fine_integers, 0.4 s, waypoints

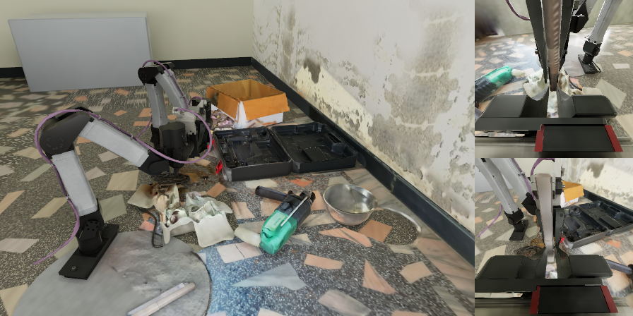R 240 15 237, 0 100 -1, 100 0 0, 16. L 240 23 197, 0 -100 0, -100 0 0, 16. Camera 523 -958 729, -12 87 -48, 99 13 0
24036,1509,23724,-12199,-12086,-12059,1580,23999,2344,19661,12069,-12127,12058,1607

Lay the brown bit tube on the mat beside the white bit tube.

23910,1314,23720,-12141,-12106,-12131,0,23984,2334,19662,12078,-12117,12038,5412
